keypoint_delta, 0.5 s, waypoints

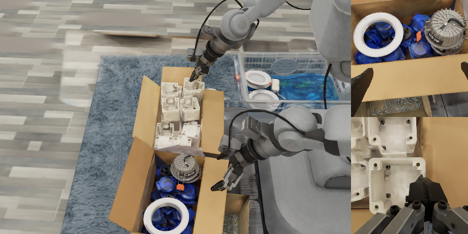R 50 968 1076, -41 90 15, 6 -14 99, 3. L 101 915 622, -55 83 12, 22 1 98, 100. Camera 1160, -1 74 68, 100 1 0

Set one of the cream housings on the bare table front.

R514453494500500504500501495
